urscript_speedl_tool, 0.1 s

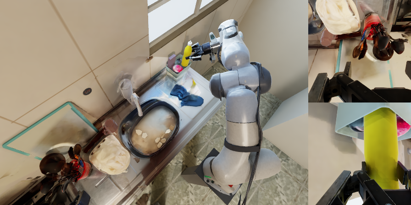R 231 798 768, -89 45 1, -1 0 -100, 51. L -272 564 -81, -33 87 36, -73 0 -68, 88. Camera 1007, 0 90 44, 100 0 0

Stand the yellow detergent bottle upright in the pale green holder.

speedl(in_tool([0.024, 0.003, 0.016, 0.00, 0.00, 0.00]), a=5) # right
rq_move(176) # right
speedl(in_tool([0.000, 0.000, 0.000, 0.00, 0.00, 0.00]), a=5) # left
rq_move(0) # left
